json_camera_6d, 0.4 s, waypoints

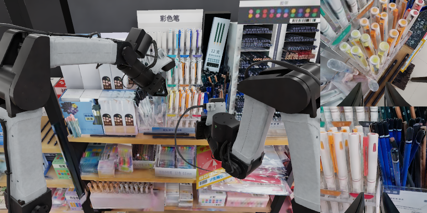R 154 29 766, -9 -51 86, 100 -7 6, 18. L 7 -51 765, 55 39 73, 59 44 -68, 24. Camera 570, -3 -83 -56
{"right": {"position": [0.154, 0.029, 0.766], "rotation": [-0.029, -0.860, -0.510, 0.996, -0.069, 0.059], "gripper": 0.018}, "left": {"position": [0.007, -0.051, 0.765], "rotation": [0.591, -0.807, -0.015, 0.586, 0.441, -0.680], "gripper": 0.024}}

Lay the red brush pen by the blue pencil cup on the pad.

{"right": {"position": [0.147, 0.018, 0.814], "rotation": [-0.056, -0.880, -0.471, 0.995, -0.091, 0.051], "gripper": 0.018}, "left": {"position": [0.032, -0.034, 0.798], "rotation": [0.590, -0.807, -0.015, 0.584, 0.441, -0.681], "gripper": 0.023}}
